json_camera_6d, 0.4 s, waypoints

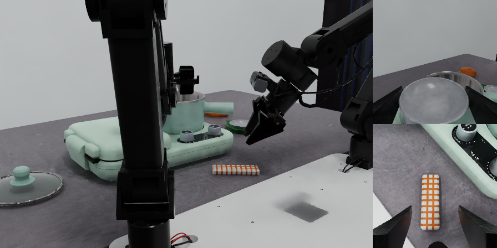R 142 27 912, -61 76 24, 3 -28 96, 59. L -65 -107 920, -6 -27 96, 100 -2 6, 78. Camera 361, 0 -96 -27
{"right": {"position": [0.142, 0.027, 0.912], "rotation": [-0.792, -0.591, -0.152, 0.027, -0.282, 0.959], "gripper": 0.059}, "left": {"position": [-0.065, -0.107, 0.920], "rotation": [-0.002, -0.963, -0.270, 0.998, -0.020, 0.061], "gripper": 0.078}}

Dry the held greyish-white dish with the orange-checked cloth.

{"right": {"position": [0.137, 0.050, 0.914], "rotation": [-0.773, -0.616, -0.151, 0.037, -0.282, 0.959], "gripper": 0.058}, "left": {"position": [-0.062, -0.102, 0.921], "rotation": [-0.003, -0.968, -0.253, 0.999, -0.016, 0.049], "gripper": 0.065}}
